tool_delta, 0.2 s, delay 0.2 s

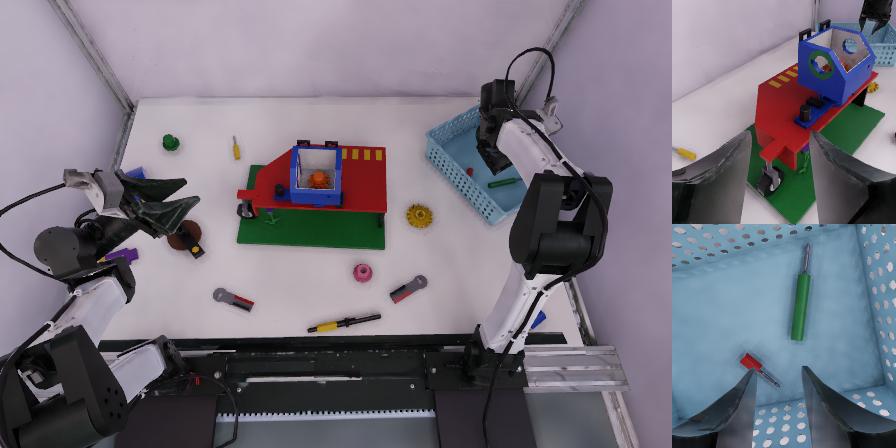R 394 724 551, 60 73 33, 38 11 -92, 33. L -268 576 370, 76 -15 64, 65 2 -76, 41. Camera 837, 1 88 47, 100 -1 0

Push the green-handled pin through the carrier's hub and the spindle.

R500515535484504503501 L491501497499498498501
